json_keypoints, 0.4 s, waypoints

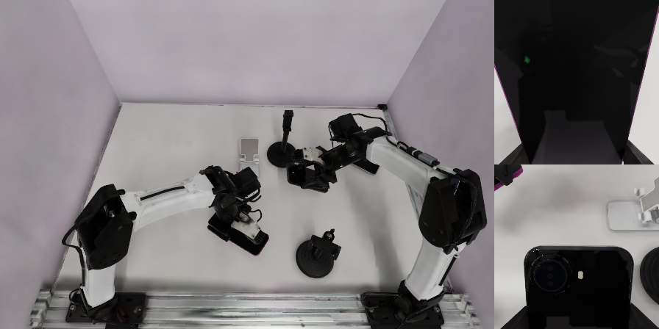R 355 -147 134, -2 66 -75, 100 1 -1, 72. L 207 65 78, -7 -14 -99, -81 58 -2, 71. Camera -103 34 888, 55 -1 -84, 0 -100 1
{"right": {"points": [356.7, -226.4, 223.2, 309.1, -147.2, 134.0, 400.8, -146.0, 133.2]}, "left": {"points": [215.5, 81.2, 197.1, 170.1, 91.2, 77.5, 243.9, 38.3, 79.5]}}

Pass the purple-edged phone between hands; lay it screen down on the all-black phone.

{"right": {"points": [356.7, -226.3, 223.4, 329.8, -146.9, 133.9, 380.2, -146.3, 133.5]}, "left": {"points": [213.4, 127.9, 247.7, 164.4, 92.3, 137.1, 232.1, 55.8, 145.9]}}
